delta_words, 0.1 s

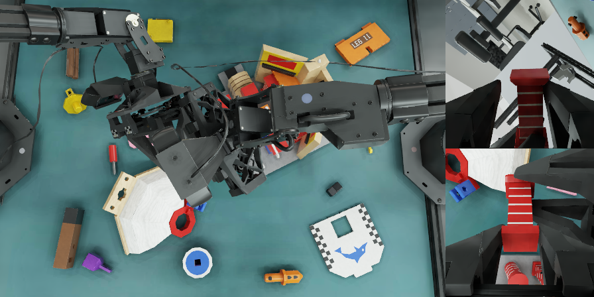R -23 583 117, -48 88 -5, -51 -23 83, 27. L -63 607 113, 31 39 -87, 56 66 50, 34. Camera 784, 3 98 21, 100 -3 0

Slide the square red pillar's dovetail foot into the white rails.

R right 35 down 41 near 26 cw 1 tipright 13 close 27 L left 13 up 16 away 27 tipaway 0 close 1
